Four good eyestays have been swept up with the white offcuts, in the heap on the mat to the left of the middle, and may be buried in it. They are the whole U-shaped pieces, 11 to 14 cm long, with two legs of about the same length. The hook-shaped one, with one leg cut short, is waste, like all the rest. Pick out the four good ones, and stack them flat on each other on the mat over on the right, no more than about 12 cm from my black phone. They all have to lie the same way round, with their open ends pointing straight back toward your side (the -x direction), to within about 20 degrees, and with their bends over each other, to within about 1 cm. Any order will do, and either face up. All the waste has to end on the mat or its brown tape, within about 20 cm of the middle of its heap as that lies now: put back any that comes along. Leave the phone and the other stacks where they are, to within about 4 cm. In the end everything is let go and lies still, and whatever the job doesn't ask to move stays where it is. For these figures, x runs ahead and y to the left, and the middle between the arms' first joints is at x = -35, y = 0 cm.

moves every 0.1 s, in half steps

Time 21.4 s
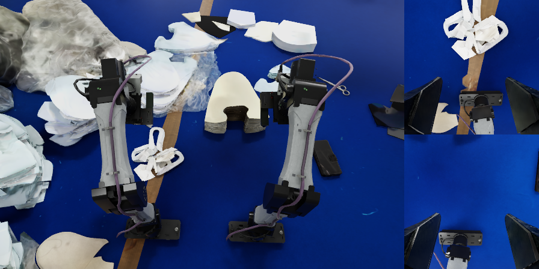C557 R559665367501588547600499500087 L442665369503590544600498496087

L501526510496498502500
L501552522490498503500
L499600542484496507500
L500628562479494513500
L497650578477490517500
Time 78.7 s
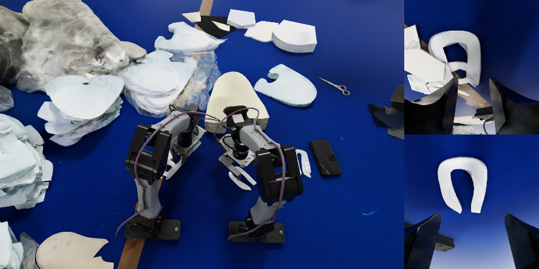C557 R539731353501600496570502571086 L472731369494600496579502439043

R476500494508500503500 L499484516516492499500
R490492503508504503500 L497484514514494499500
R494492502508504503500 L497484512514496501500
R494490500506502502500 L495484510512496501500
R494490500506502502500 L496490506508498501500
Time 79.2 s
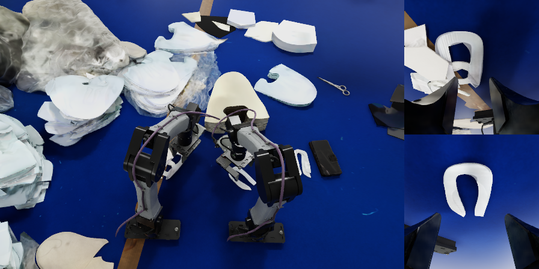C557 R538731354501600498571501571086 L473729370494600502580506441043

R496492498 L498496504
R496494498
R496498498
hold
hold
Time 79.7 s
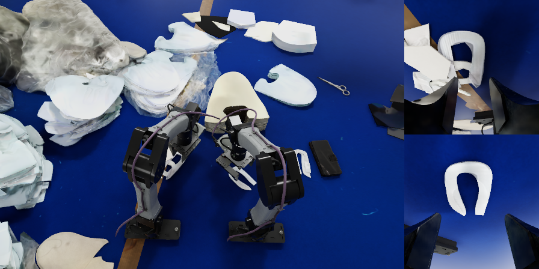C557 R537730353500600500571500570086 L472729371494600503581507441043

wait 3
R492506501 L506514500498502500500
R484510501500502500500 L510526501498504500500
R482520503 L508536501
R482530501498506500500 L508546499
R490540501496506500500 L506552498
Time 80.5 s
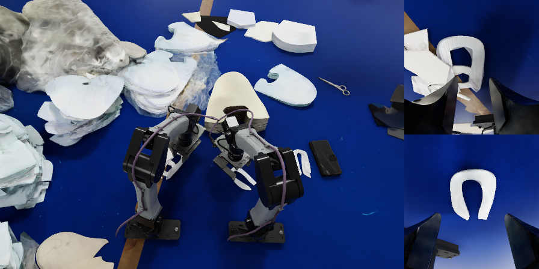C557 R535732354500600502571499570086 L473732371495600504580507441043

R496546500496504498500 L506556498
R498548500 L506556498
R500546502 L506554500
R500546504 L506542500
R502546504 L506532500
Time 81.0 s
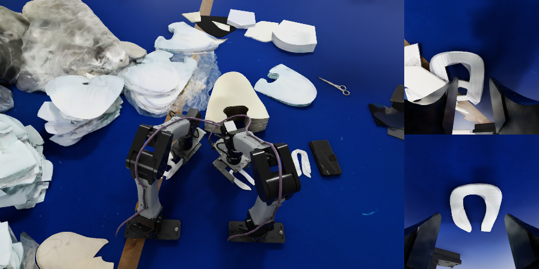C557 R534738353500600501572499569086 L473738371495600504580507441043

R502536502 L504522498
R502524504 L504520496
R502516502 L502520494494504502500
R502514500 L503520492494504502500
R502514498 L503516492494502502500
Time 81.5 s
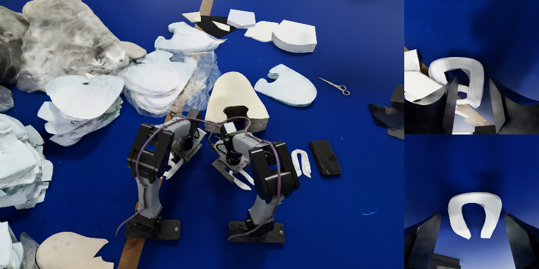C557 R534741354500600502572499569086 L473740371494600504580507441043

R502514496494500498500 L502510494
R502512496 L500508496
R502508498 L500508496
R502508498 L500508496
R502508498496500498460 L502508496498502500460
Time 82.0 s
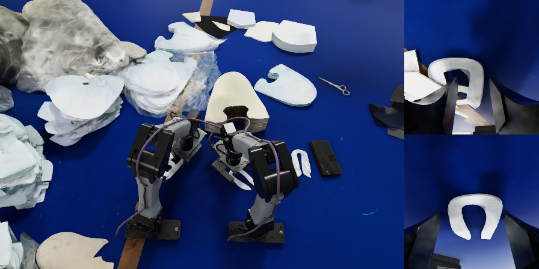C557 R534741354500600501572499569079 L473740371494600504580507440034

R502508498496500498460 L500508496498502500460
R504508498498500498473 L500508496498502502474
R504508500498500498480 L500508496498502502481
R504508500498500498480 L498506496498502502481
R504508500498500498480 L498506496498500500481
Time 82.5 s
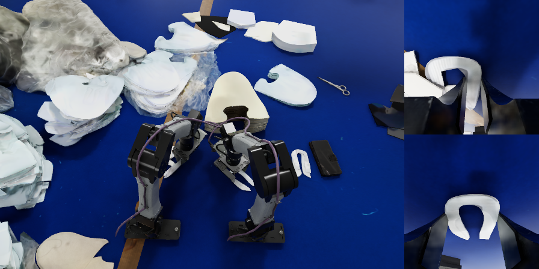C557 R534741354500600501572500569066 L474740371494600504580507440019

R504492500 L498482496503500484490
R504476500 L498456496510500467490
R504458500 L498436494515502453490
R504440500 L500418500520502441490
R504446502 L509408513528504436490
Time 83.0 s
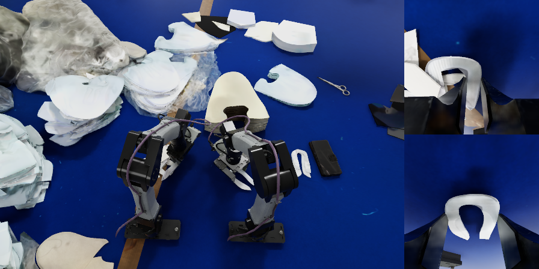C557 R534739354500600499572500569066 L470735368511599507582495442019

R504456500 L515408513530506434490
R504468496 L535422516525508448490
R504472498 L555436524521508461490
R504474502 L570440529516508473490
R502478506 L576434533513506481490
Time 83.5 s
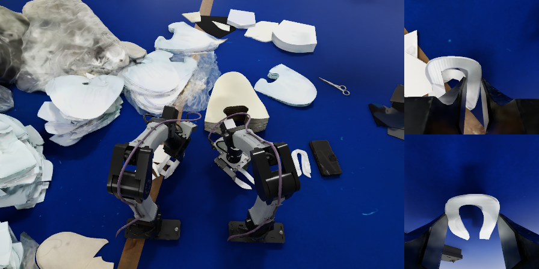C557 R534735353500600499572500569066 L475728369532594514578482440019

R502486504 L558436536513502485490
R502494500 L536448530511498487490
L517466515505496488490
L511472509503496490490
L511472509503498490490
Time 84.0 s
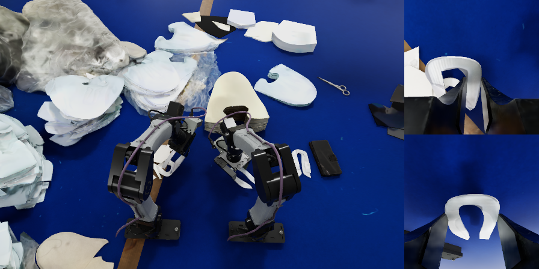C557 R534734353500600499572500569066 L479724372535592518577483439019

L511472509503498490490
L511474509505498492490
L510478507504500494490
L504486502
L500488500
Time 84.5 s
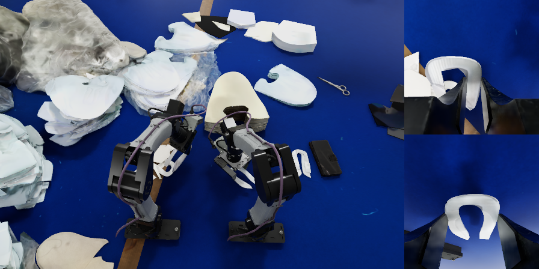C557 R534734353500600499572500569066 L481722374538591519577480439019

L500490500
L498492498
L498494500
L500494500
hold
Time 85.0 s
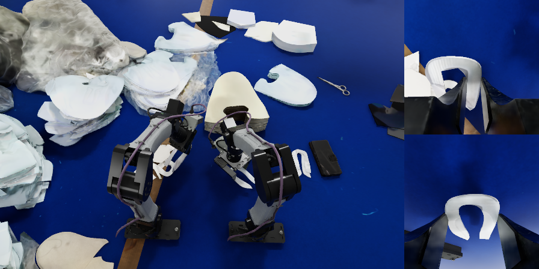C557 R534734353500600499572500569066 L481721373539590519576481438019

hold
hold
hold
R523482510500508500490 L520504493496494504490
R547462517500514500490 L543506487490488507490
R590464528500528500490 L584524475483478515490
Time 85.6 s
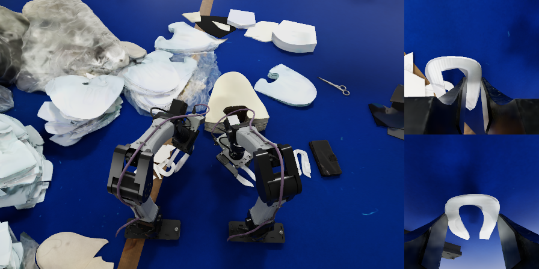C557 R538731356500600502576499565066 L486720372538591519577480440019

R622476530498536500490 L612542467476468523490
R639494525492540499490 L623556462470458528490
R639504525490538501490 L619562462468448532490
R635514527488536503490 L612560465470444536490
R635518527486536503490 L612558465473442538490
